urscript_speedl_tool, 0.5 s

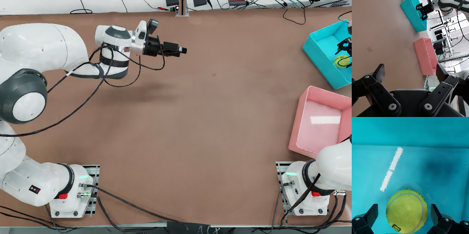R 860 983 649, 0 100 1, 42 1 -91, 88. L 15 774 559, 94 34 0, 31 -85 -42, 88. Camera 1024, -2 95 33, 100 2 0

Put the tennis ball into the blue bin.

speedl(in_tool([0.000, -0.001, -0.193, -0.01, -0.01, 0.00]), a=5) # right
rq_move(0) # right
speedl(in_tool([0.000, 0.000, 0.000, 0.00, 0.00, 0.00]), a=5) # left
rq_move(0) # left
